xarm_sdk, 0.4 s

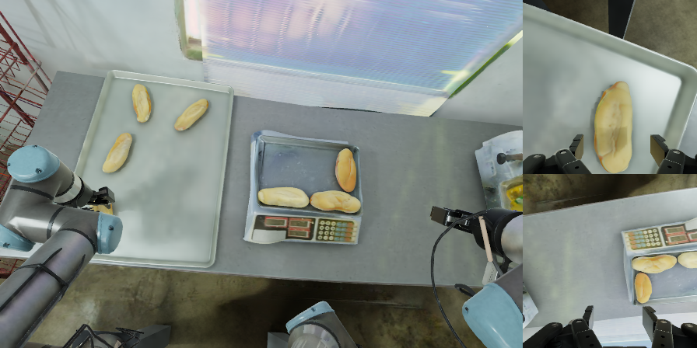R 359 -419 419, 45 -7 -89, 13 99 -1, 61. L 390 404 78, 0 -1 -100, -35 94 -1, 80. Camera 165 26 972, 40 -9 -91, 6 -99 13
right.set_servo_cartesian([358.9, -419.3, 418.7, -179.4, 27.2, 172.9])
right.set_gripper_position(591)
left.set_servo_cartesian([389.7, 403.6, 77.8, -179.6, 0.0, -159.5])
left.set_gripper_position(774)

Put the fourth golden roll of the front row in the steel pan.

right.set_servo_cartesian([359.1, -419.5, 418.5, -179.4, 27.3, 172.9])
left.set_servo_cartesian([389.1, 401.7, 55.3, -179.7, 0.1, -159.5])
left.set_gripper_position(772)
